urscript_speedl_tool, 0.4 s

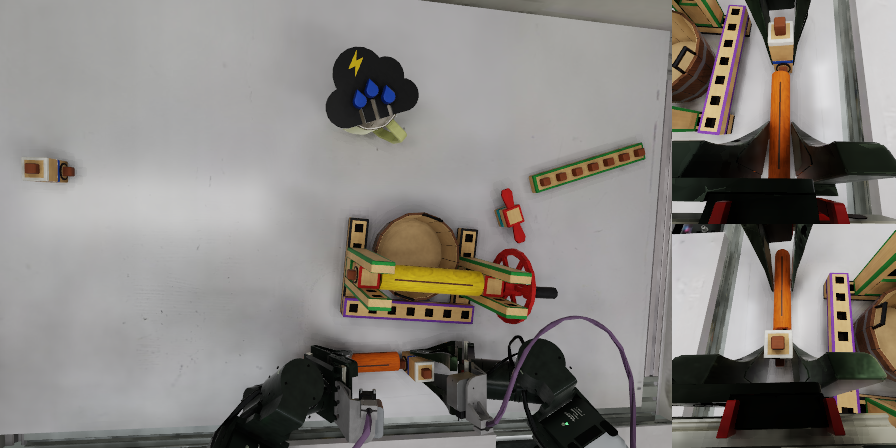R 249 672 -274, -90 44 -2, 0 5 100, 31. L 134 675 -269, 87 49 -1, -2 2 -100, 31. Camera 702, 16 98 -6, 99 -16 0

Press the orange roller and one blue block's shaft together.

speedl(in_tool([-0.006, -0.007, -0.014, -0.02, 0.01, 0.07]), a=5) # right
rq_move(198) # right
speedl(in_tool([0.000, 0.001, 0.001, 0.00, 0.00, 0.00]), a=5) # left
rq_move(200) # left
